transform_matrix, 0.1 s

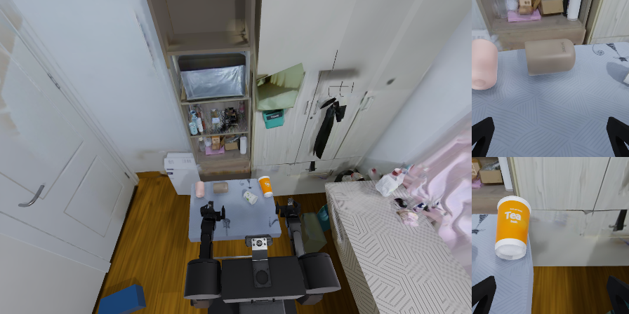R 440 -233 130, 93 -1 -36, 1 -100 3, 100. L 437 206 124, 89 -14 -43, -14 -99 3, 99. Camera -114 71 1222, 66 -1 -76, -4 -100 -2
right matrix: 0.357 0.007 0.934 0.440 0.032 -0.999 -0.005 -0.233 0.934 0.032 -0.357 0.130; gripper: 0.100
left matrix: 0.434 -0.138 0.890 0.437 -0.030 -0.990 -0.139 0.206 0.901 0.033 -0.433 0.124; gripper: 0.099

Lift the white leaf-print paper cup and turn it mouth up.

right matrix: 0.357 0.007 0.934 0.441 0.033 -0.999 -0.005 -0.232 0.934 0.032 -0.357 0.132
left matrix: 0.467 -0.281 0.838 0.450 -0.137 -0.960 -0.246 0.194 0.874 0.000 -0.487 0.128
